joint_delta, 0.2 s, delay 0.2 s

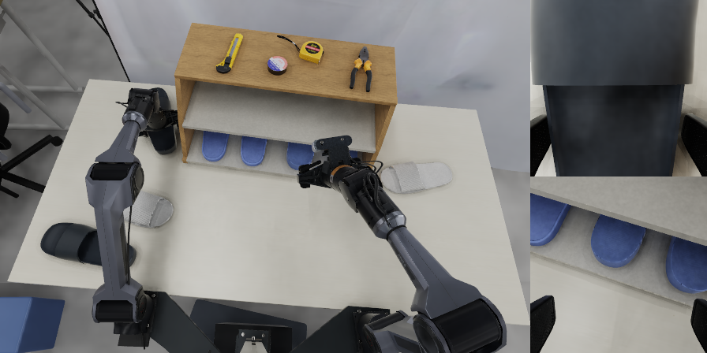R joints 18 88 -62 -9 36 16, 359 -141 192, 56 14 -82, 25 -97 0, 99. L joints 2 143 -121 6 60 -22, 543 358 20, 22 11 -97, 42 -91 0, 98. Camera 2 -4 893, 42 1 -91, 8 -100 3

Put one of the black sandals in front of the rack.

R500500500500500500501 L502498508500490500438
